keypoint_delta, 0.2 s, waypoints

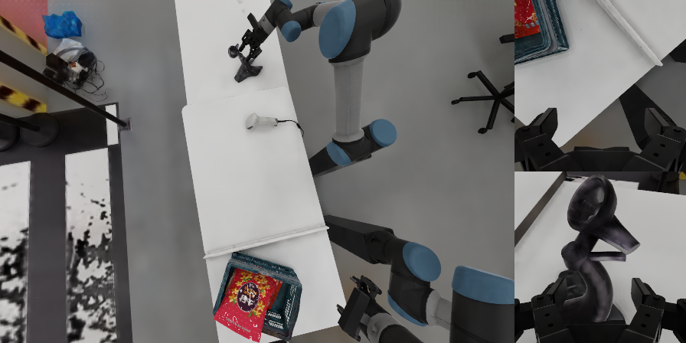R -71 851 766, -68 64 -35, -43 3 90, 64. L 277 599 -286, -1 100 1, 51 0 86, 85. Camera 907, 0 99 15, 100 0 0

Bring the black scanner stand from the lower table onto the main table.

R493510496483501537518498464 L500500500
